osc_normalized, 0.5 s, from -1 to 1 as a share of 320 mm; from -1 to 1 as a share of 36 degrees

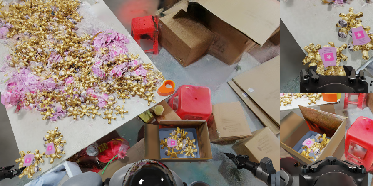R 199 -479 404, 46 46 -75, 57 -81 -15, 0. L 68 741 375, 36 -2 -93, -4 -100 1, 71. Camera 78 20 1470, 42 2 -91, 5 -100 0

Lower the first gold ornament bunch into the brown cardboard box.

[0.000, 0.000, 0.000, 0.000, 0.000, 0.000, 1.00, 0.062, -0.010, -0.123, 0.008, -0.011, 0.000, -0.15]
